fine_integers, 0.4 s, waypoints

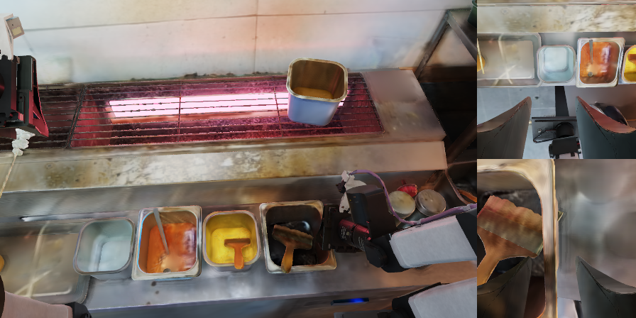R 216 -208 91, 55 21 -81, 1 -97 -25, 46. L 278 329 456, 47 -3 -88, 0 -100 3, 46. Camera -63 19 850, 56 -3 -83, -5 -100 0
21628,-20767,9052,-27767,977,-8411,4594,27806,32896,45577,30210,161,7482,4630

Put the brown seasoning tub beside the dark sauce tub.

24560,-20759,25479,-28293,-5727,-8513,4558,27820,32888,45599,30197,152,7491,4604
